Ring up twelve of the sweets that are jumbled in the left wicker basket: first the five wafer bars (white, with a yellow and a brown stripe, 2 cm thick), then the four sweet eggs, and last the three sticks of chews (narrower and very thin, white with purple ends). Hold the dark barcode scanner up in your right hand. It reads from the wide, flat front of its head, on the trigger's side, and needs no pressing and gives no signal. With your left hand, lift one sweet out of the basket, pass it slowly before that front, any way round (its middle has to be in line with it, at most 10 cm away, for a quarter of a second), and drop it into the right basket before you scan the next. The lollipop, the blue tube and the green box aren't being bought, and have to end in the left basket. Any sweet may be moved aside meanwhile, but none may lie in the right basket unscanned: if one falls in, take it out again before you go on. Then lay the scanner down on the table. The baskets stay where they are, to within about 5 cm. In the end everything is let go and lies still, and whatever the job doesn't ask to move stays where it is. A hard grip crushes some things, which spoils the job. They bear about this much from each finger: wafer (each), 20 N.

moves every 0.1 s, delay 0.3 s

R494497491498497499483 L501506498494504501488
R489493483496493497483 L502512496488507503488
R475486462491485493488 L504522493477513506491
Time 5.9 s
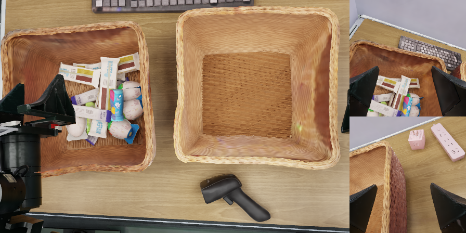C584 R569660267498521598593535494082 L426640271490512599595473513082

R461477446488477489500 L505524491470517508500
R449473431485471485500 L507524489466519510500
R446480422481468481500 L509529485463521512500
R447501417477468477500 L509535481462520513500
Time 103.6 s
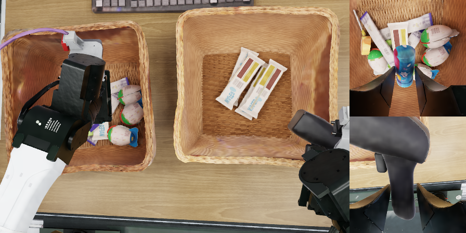C584 R545659230504592539600500490040 L434685265492592539599512494029

L469503517492554494500
L475510511489552495500
L486514502489544496500
L492513497489536496500
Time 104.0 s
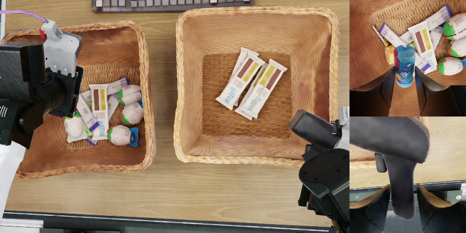C584 R545659230504592539600500490040 L418682272509594534590507456029

L499516494492524496500
L502519494494515496500
L503519494495508496500
L503518494495504496500
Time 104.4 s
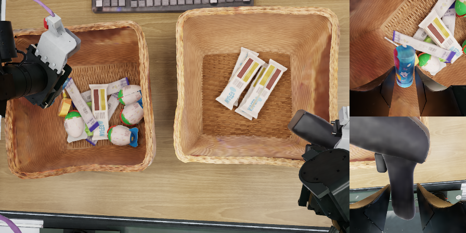C584 R545659230504592539600500490040 L414683274518595524573503432029

L502518493495502496500
L502518493494501496500
L502518493494501496500
L502518493494500496500
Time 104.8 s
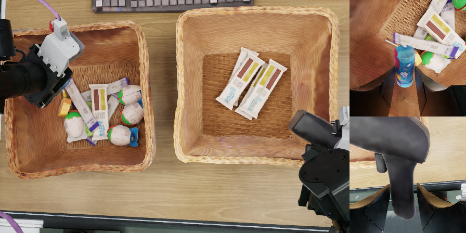C584 R545659230504592539600500490040 L415684274520595523568504427029

L502517493495500496500
L502512495496500497500
L501505499
L501499502
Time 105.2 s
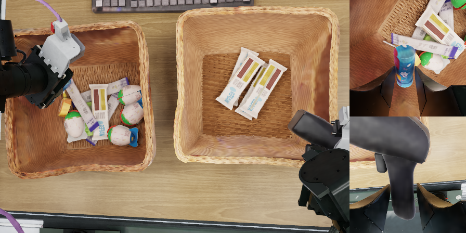C584 R545659230504592539600500490040 L415688272522596519568498427029

L500498502
L500498502
L499498502
L499498502
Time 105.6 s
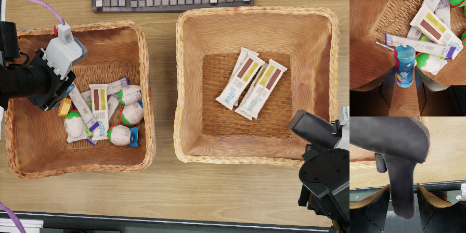C584 R545659230504592539600500490040 L415689272524596517568497427029

L499498502
L499498502
L499498502
L499498502
L499498502
L500498502
L500498502
L500498502
L500498501
L500498501
L500498501
L500501501
L500504501
L500505501
L500508499
L500511497
L500512496
L501515494
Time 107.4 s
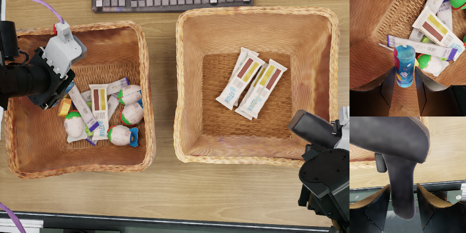C584 R545659230504592539600500490040 L415689273524595520568498427029

L501518492497500500500
L501518491496500500500
L501516491496500500514
L501512492496500500512
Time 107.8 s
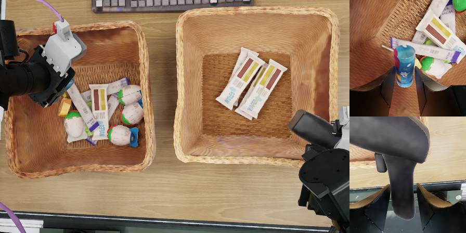C584 R545659230504592539600500490040 L415689275523595522568500427029

L501512492496500500510
L501512491496500500500
L501512491496500500500
L501511491496500500500
